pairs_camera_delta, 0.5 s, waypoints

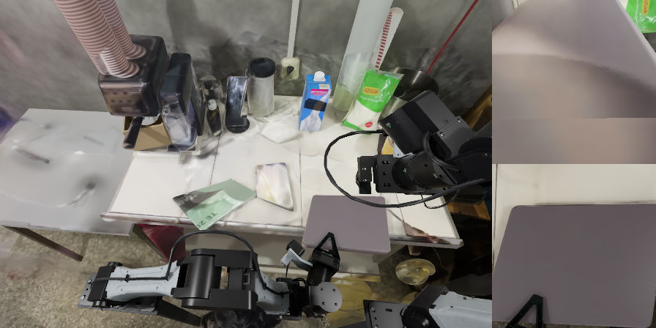R 279 30 510, 6 16 99, 100 1 -6, 98. L 228 210 702, 40 -72 56, 0 -62 -79, 29. Camera 868, -4 -58 -81

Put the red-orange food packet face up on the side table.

R: rotation rx=-0.1 ry=+0.0 rz=+0.0 | L: position x=-39 y=-38 z=-68 rotation rx=-3.7 ry=-0.5 rz=+14.5 grip=-29
